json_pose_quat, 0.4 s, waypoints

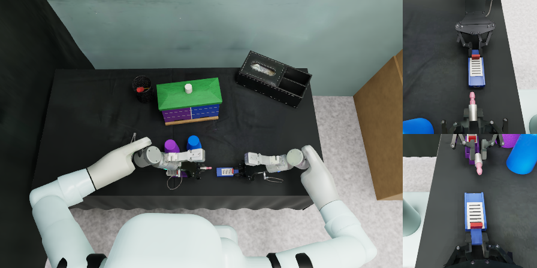R 344 -186 18, 0 77 -64, 100 0 0, 16. L 350 -36 55, 4 -70 -71, -100 -4 -1, 12. Camera 46 -43 1177, 37 0 -93, 0 -100 -1
{"right": {"position": [0.344, -0.186, 0.018], "rotation": [0.301, -0.640, -0.640, -0.299], "gripper": 0.016}, "left": {"position": [0.350, -0.036, 0.055], "rotation": [0.260, 0.666, -0.641, 0.278], "gripper": 0.012}}

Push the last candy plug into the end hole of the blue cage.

{"right": {"position": [0.344, -0.186, 0.015], "rotation": [0.301, -0.640, -0.641, -0.297], "gripper": 0.000}, "left": {"position": [0.344, -0.050, 0.018], "rotation": [0.267, 0.659, -0.649, 0.271], "gripper": 0.000}}
